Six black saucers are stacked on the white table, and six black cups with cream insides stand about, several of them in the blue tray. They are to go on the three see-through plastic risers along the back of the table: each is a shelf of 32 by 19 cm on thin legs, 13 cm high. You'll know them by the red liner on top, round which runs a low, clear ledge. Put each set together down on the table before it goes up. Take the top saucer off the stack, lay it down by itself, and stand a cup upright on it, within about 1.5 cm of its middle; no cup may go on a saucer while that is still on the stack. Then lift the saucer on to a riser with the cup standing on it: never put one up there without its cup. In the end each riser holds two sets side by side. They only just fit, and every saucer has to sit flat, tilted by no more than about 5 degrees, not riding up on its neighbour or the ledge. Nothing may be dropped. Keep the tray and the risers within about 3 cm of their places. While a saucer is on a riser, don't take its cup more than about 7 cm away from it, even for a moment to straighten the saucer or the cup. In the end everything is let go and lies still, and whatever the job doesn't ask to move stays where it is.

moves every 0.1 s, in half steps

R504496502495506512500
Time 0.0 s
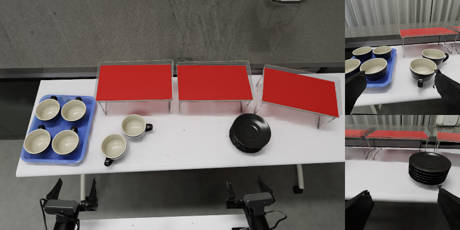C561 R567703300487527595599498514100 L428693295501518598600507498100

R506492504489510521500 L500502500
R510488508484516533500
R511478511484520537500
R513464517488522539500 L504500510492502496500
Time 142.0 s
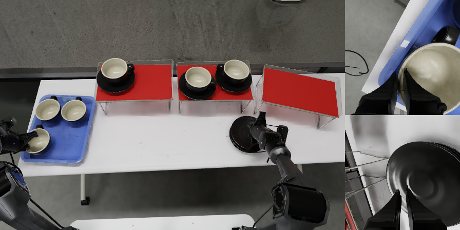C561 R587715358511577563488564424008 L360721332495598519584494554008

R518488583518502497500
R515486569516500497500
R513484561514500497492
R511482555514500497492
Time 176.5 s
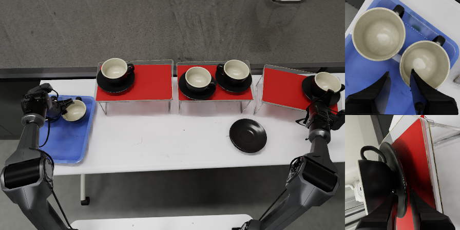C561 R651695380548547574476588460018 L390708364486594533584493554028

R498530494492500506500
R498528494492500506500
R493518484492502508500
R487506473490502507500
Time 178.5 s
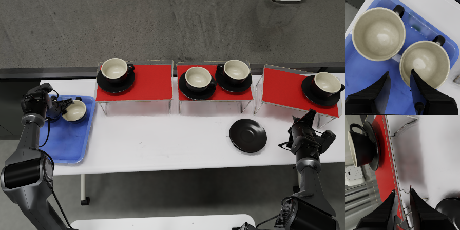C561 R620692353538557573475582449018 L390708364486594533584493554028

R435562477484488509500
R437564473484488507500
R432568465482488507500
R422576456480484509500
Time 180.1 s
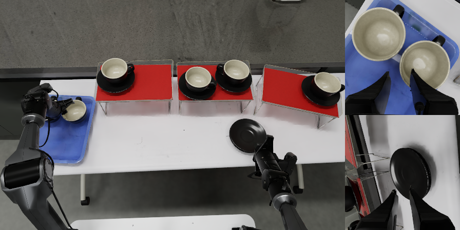C561 R586706332515564575488577437018 L390708364486594533584493554028

R472588469472492505500
R475586471470494505500
R485582477470496505500
R491580484470498505500
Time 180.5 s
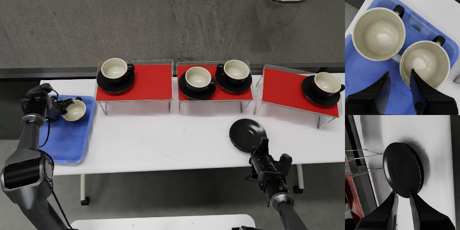C561 R583710331513567573489574434018 L390708364486594533584493554028

R493578486472498505500
R495576488472498505500
R496572490474498505500
R496568490474498503500
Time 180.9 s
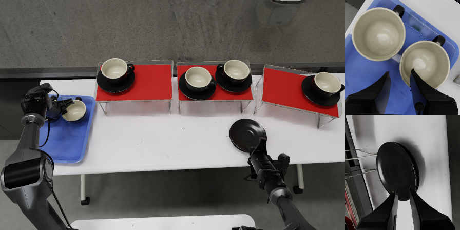C561 R583714332512570570489572431018 L390708364486594533584493554028

R495560488476498503500
R495556486478500503500
R495554482478500505500
R495554482478500505500
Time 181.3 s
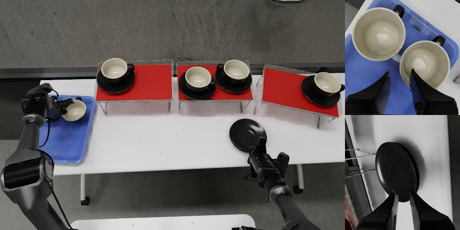C561 R583714333512570570490571430018 L390708364486594533584493554028

R495554482478500505500
R495554482478500503500
R495546482482500503500
R497532484486500501500
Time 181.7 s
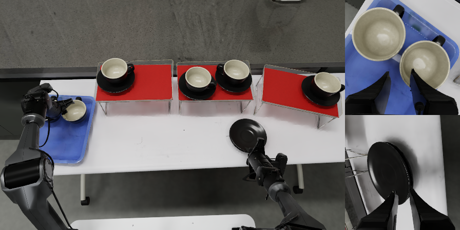C561 R583719332511574566489567427018 L390708364486594533584493554028

R497520486490500502500
R498514490494500502500
R498508492
R498506494
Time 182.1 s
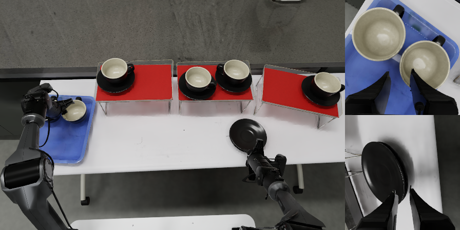C561 R582721331511576564489565425018 L390708364486594533584493554028

R500504496
hold
hold
hold
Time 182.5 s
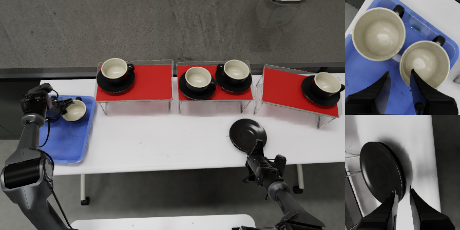C561 R582721330511577563488564424018 L390708364486594533584493554028

R500506510498500500505
R501514520496498500505
R503516526494500500500
R503512530496500500500
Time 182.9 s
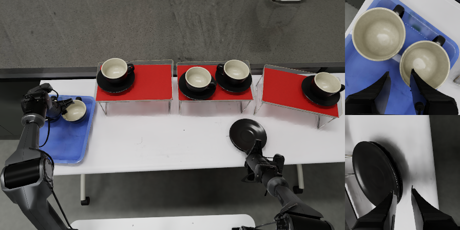C561 R582724331510579560488561422022 L390708364486594533584493554028

R503508526498500500500
R503508522498500500500
R503506522
R503504522500500500500
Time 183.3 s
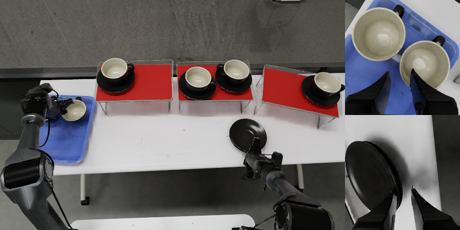C561 R583727333510582557488558419022 L390708364486594533584493554028

R503498520
R503494514
R502492510 L500512500500490500500
R502490510 L502524502500480500500
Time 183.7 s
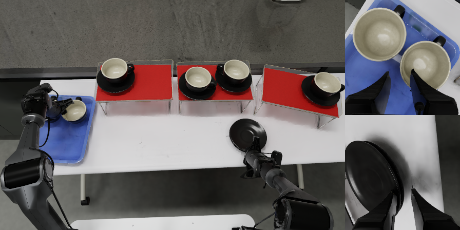C561 R583728334510582557487557419022 L390708364486593533583493555028

R502490510502498498477 L502534502500472498500
R502490510502498498477 L506544502500470498500
R502496502500500500491 L506548504498480498500
R502502496498502500492 L502548508498488500500
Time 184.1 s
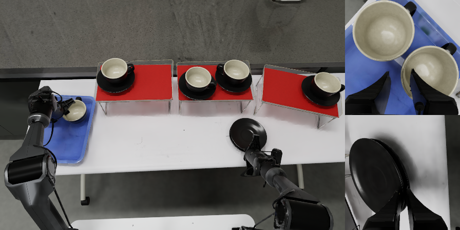C561 R583727336509581558489559420008 L389714365481593530574493567028

R502486496506502500492 L498546510
R502472498514502499492 L498542510
R502462496520502499492 L502528506
R502462496522502499493 L502512502
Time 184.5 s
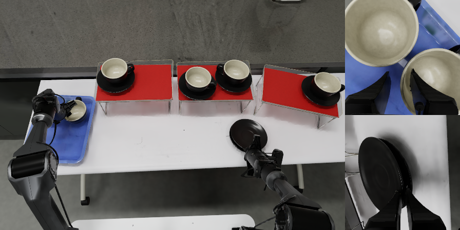C561 R582724336510578562490563423006 L388720367481594529573494568028

R502464500520502499494 L504504498
R504464504518502497495 L504502498
R504468506516500497495 L504502498
R504468508518500495495 L504502496500500500472
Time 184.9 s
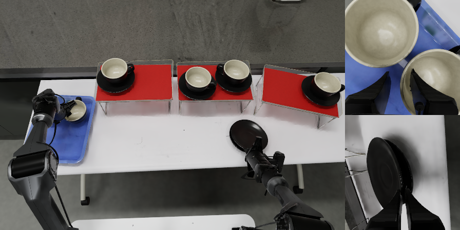C561 R582721334510575566489566426005 L388720367481594530573493568021

R504466510520500495496 L504502498500500500472
R503460512522500495496 L504500498500500500487
R505458516522500495496 L502500498500500500493
R505460520520500495496 L502500498500500500493
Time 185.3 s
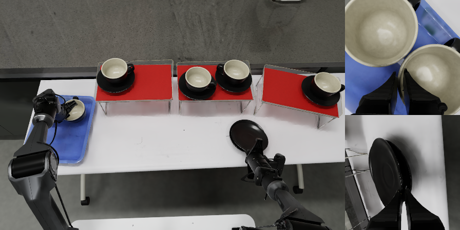C561 R582720333511573568489568428005 L388720367480593530573493568008

R505464520518500497496 L502500498500500500493
R505466522518500497496
R503466522516500497496
R505468522516498495496
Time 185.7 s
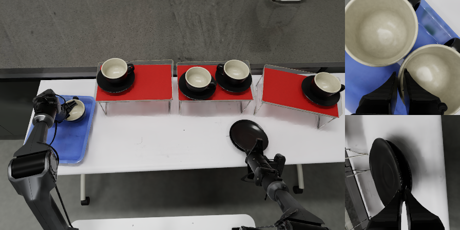C561 R582720333511572568489569428005 L388720367480593530573493568008

R505466522516498495496
R503470520514500497496
R503478516510500496496
R502486510506500498496
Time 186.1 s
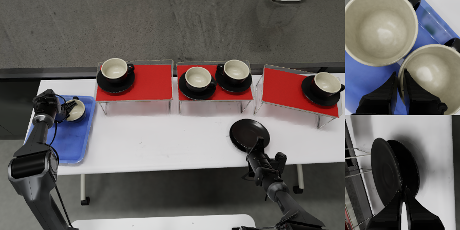C561 R583717335512569572490573432005 L388720367480593530573493568008

R500490508
R500494506
R500496504
hold
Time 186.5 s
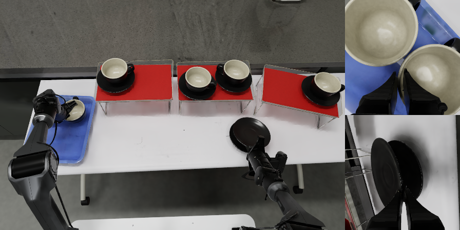C561 R583716335512568572490574433005 L388720367480593530573493568008

hold
hold
hold
R476500501508490498496
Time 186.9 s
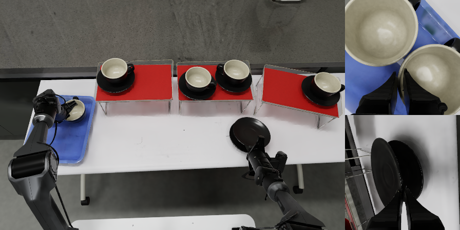C561 R583716336512567573490574433005 L388720367480593530573493568008

R450500500514482499496
R426498494518474499496
R416498490518472499496
R426498488516476501496
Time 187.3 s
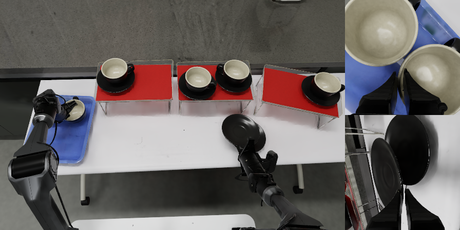C561 R571715336501560580500580440005 L388720367480593530573493568008

R426498492512476501496
R424498496510474500496
R418500498508472500496
R416504498504472500496
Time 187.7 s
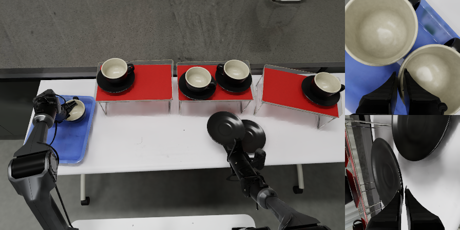C561 R558713336488554583508584447005 L388720367480593530573493568008

R414508496500472500496
R412508496498472498496
R440504501500480500496
R440504499500482500496
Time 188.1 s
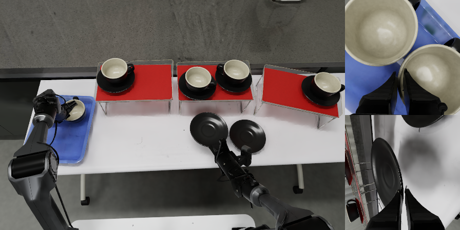C561 R545714335475554580517584448005 L388720367480593530573493568008

R434504495500480500496
R416502492500474500496
R440502495502482500496
R440502491502482500496
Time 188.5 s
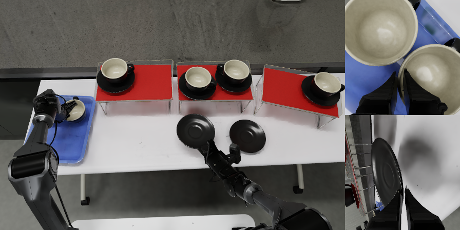C561 R533714333465554576523584451005 L388720367480593530573493568008

R433502485502480500496
R421500482502476500496
R440498489502482500496
R443504487502482500496 L500486500
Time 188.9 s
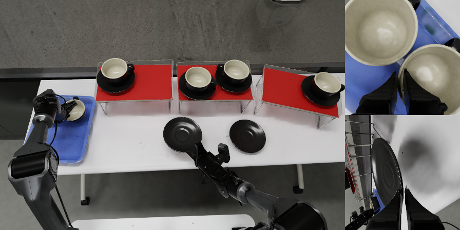C561 R522715330456554571529584454005 L388720367480593530573494568008

R435510483502480500496 L498470500
R429512480502478500496 L498460502
R425522482502478500496 L498436508
R427534486502480500496 L495410514510500500493
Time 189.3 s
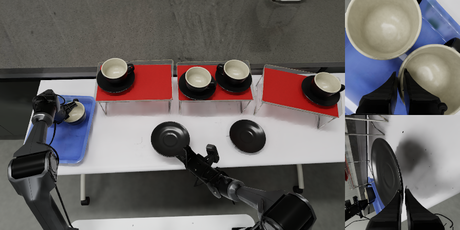C561 R511718327448555565535583457005 L389718364481595524573497568008

R446528493502486502496 L495412518514498501493
R452532494504488502496 L506412502514500503493
R452536494504490502496 L517416485512500503493
R462534496504492502496 L530434463510500500493
